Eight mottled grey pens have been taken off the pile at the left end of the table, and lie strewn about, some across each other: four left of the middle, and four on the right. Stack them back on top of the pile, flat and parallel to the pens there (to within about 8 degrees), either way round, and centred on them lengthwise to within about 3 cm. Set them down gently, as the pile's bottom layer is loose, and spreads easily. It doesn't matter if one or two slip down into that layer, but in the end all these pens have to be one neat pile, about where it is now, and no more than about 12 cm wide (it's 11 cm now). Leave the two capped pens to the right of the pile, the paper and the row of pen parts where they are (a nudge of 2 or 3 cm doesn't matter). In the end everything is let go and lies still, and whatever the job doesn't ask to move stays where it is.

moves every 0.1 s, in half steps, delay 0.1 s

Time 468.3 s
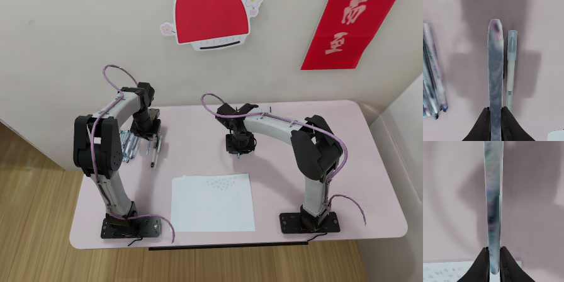C561 R521719357502600500600498500008 L435718373499600495599500490008

R412514501498514500500 L418504508508508500500
R422514500498512500500 L424504508508508500500
R430518500498514500500 L432514508508508500500
R442520499498514500500 L442522507506508502500
R450520499498512500500 L450528505504508502500
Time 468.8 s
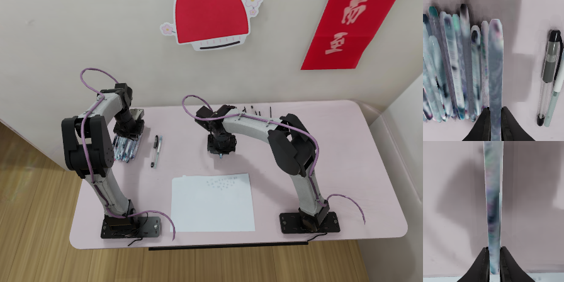C561 R505723359501600500600499495008 L420719374500600497599500490008

R462524496498510500500 L462534504502508502500
R472522495498508500500 L474538501502506502500
R476520495498508500500 L482538501
R474516499500506502500 L484530501
R476512501500506504500 L486526503
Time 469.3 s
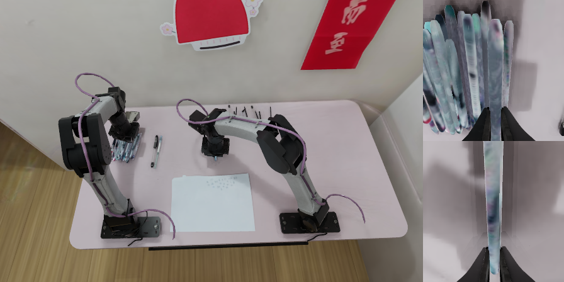C561 R501729359503600498600497491008 L415724374500600497599500487008

R478512499502504504500 L488526501
R480514499 L490528501
R482512499 L492524498
R488514497 L492522498
R490514495 L492518498
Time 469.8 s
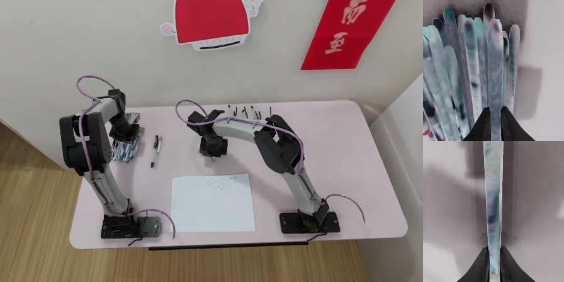C561 R499731360502600499599498490008 L414727375500600498599500487008

R492512494 L492518498
R494512492 L492516496
R493512490 L492514496
R495512490 L492512494
R495510490 L492512494
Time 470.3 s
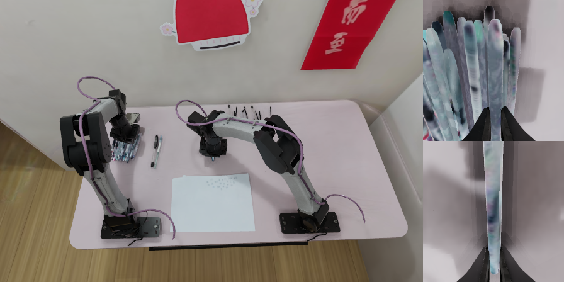C561 R499731360501600500599499490008 L414728375500600499599500487008

R495510490 L492512494
R495510490 L492512494
R495510490 L492512494
R495510490 L494510496
R496508492 L496506498
R498504494
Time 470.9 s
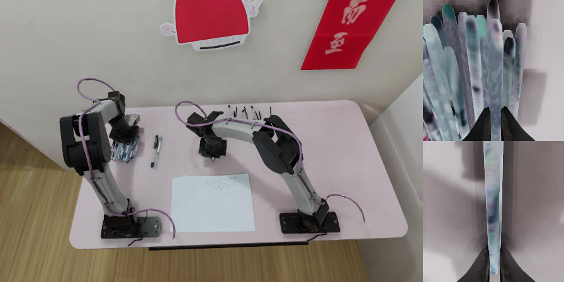C561 R499732360501600500599499489008 L414729374500600498599500487008

R498504494
R498504494
R498504494
R498504494
R498504496
R498504496
R498504496
R498504496
R500504498498500500507 L500498500500500500507
R500504498498500500507 L500498500500500500507
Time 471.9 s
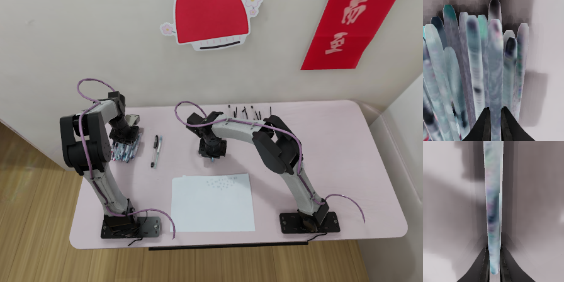C561 R499732359502600500599498489009 L413729374499600498599500486008

L500498500500500500505
hold
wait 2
R498478500 L500476500
R496454500 L500450500
R514428499 L518426501
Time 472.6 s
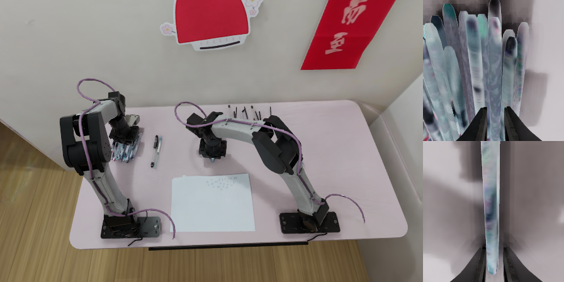C561 R499732359502600499599498489014 L413729374499600497599500486013

R530404504500496502500 L534404504
R560406507502494502516 L560410501504500500517
R579404510504492506516 L582426496502500500517
R593418513504492506509 L590446489500496498509
R599436513502492504500 L590460489500494498500
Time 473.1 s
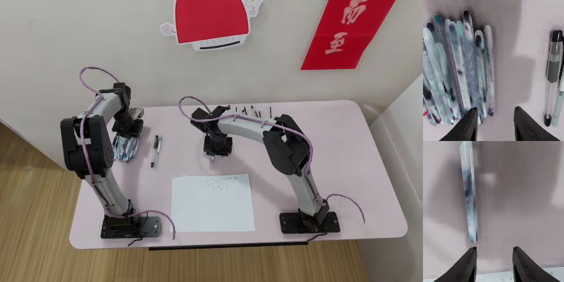C561 R506723357503600497600497491030 L422718374499600498599501484030

R595450509502490504500 L588462493502490498500
R594454507504488504500 L590460499506490500500
R565458509506490506500 L564462503508490500500
R563458515508490508500 L564464503508490498500
R567460517508488508500 L570466500506490498500
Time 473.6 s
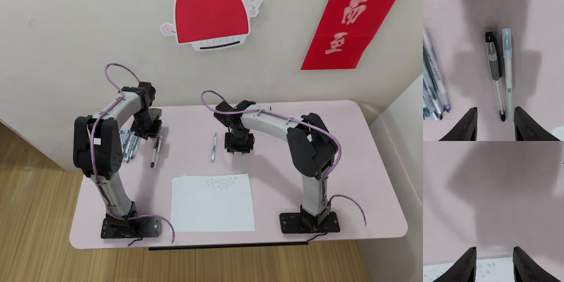C561 R523718357504600495600496493030 L438716372498600495599501483030

R587462512506488506500 L584466502506492498500
R567462517508490506500 L570470500506494498500
R565464515508490508500 L568478498504492498500
R571468512508488506500 L570486496502490498500
R587470508508488506500 L584486498502492498500
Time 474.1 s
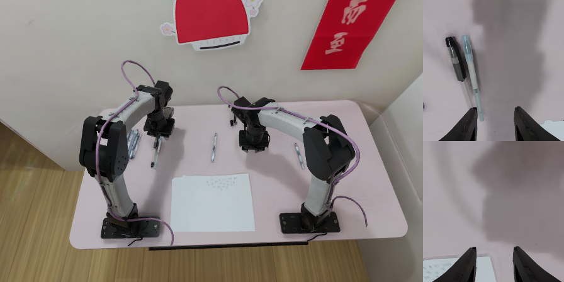C561 R537716358503600495600497496030 L451713372498600498599501484030

R567470513508490506500 L570490498500494498500
R565470515510488505500 L570496496498492500500
R571474512510486505500 L572498494498492500500
R587476508508486504500 L584498496498492500500
R569474510508490504500 L566496495498494498500
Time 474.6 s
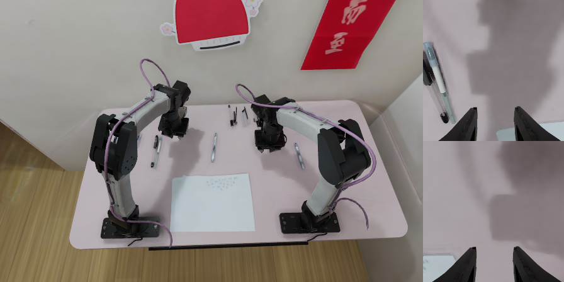C561 R551715358502600494600498499030 L465713372498600499599502485030

R565478513510488503500 L566498495498492498500
R573482508508486504500 L570500492498492500500
R588484505508486502500 L584502496498492500500
R569480508510488503500 L570502492
R565484511510486501500 L568506490498494500500
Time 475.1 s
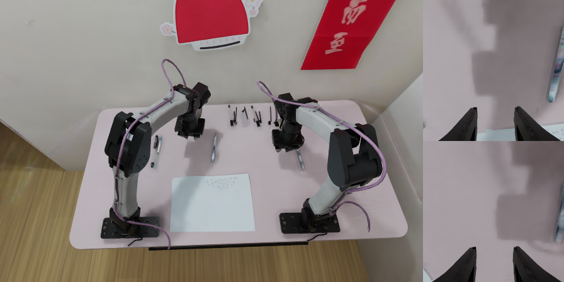C561 R567716359501600493600499500030 L480714372498600499599501485030

R571490510510484501500 L570510490498492500500
R579494510510486501500 L572512494498492500500
R579500508510486501500 L574522490498494500500
R565502511512484501500 L563524487498494500500
R553502511512484499500 L552522491498494500500
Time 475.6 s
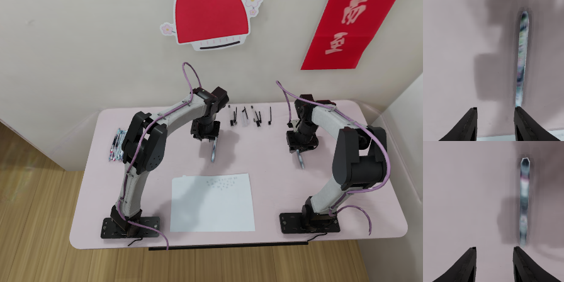C561 R580718358500600493600500504030 L493718371498600499599502485030

R541506512512486499500 L540522496500494498500
R531510512510488499500 L532522500500494498500
R525512511508490500500 L526520501
R520510509508492498500 L524518501
R518510507506494498500 L522516501
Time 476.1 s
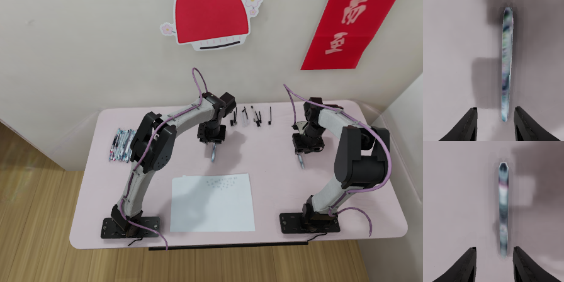C561 R585722359500600495600501510030 L497723370497600497599503487030

R514508507506494498500 L522514501
R514508509506496500500 L518516501
R514504507506498500500 L516516497
R514502505 L512516495
R512500505 L510518491
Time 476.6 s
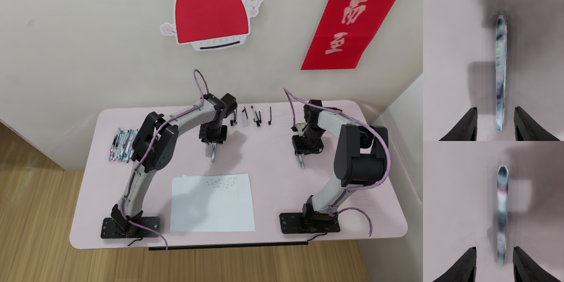C561 R586725359500600496599501512030 L499725371498600499599502488030

R512500505 L510516491
R512498505 L507516490
R512496503 L508514492
R512494503 L507512490
R512494503 L509510489
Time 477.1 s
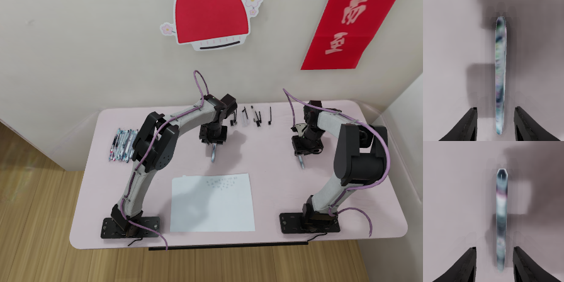C561 R586726359500600497599501512030 L499726371498600499599502488030

R512492503 L507510490
R512492503 L507510490
R512492501 L507510490
R512492501 L507510490
R512492501 L507510490
R512492501 L508508492
R510492503 L506508494
R508492504 L506506494
R504492504 L506506494
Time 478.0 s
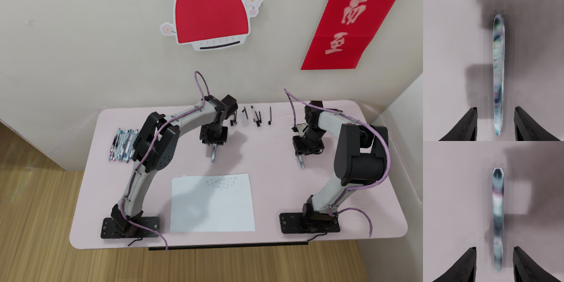C561 R587726359500600497599501512030 L499727371498600499599502488030

R504492504 L506504494
R504492504 L506504494
R504492504 L506504494
R502492504 L506504494
R502492504 L506506494
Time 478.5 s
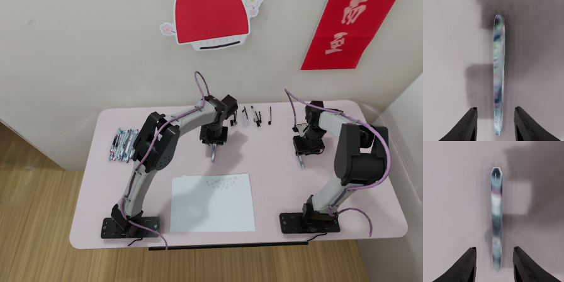C561 R587726359500600497599501512030 L499727371498600499599502488030

R500494502 L504504496
R500496502 L504504496
R500496502
R500496502
R500496502
R500496502
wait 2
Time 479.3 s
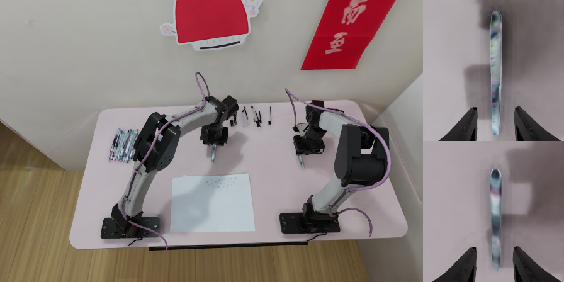C561 R587725360500600498599500512030 L500727370498600498599502488030

hold
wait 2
R500516500 L500514502
R500530500 L500528502
R500538500 L498534500500502500500
R500538500 L498534500
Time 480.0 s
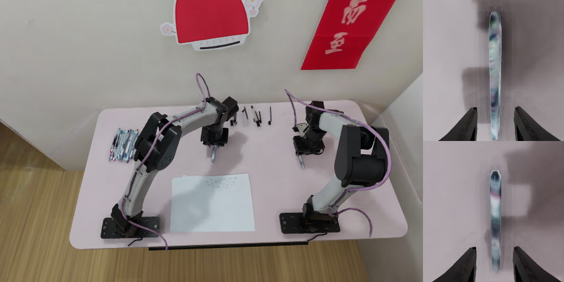C561 R587727360500600499599500512030 L500730370498600498599502488030

R500538502 L502526502
R500538500 L504522506
R500534500496500500487 L502520504502502498487
R500530498496500500487 L500520502502502500487
R500524498496500500483 L498516500502502500483
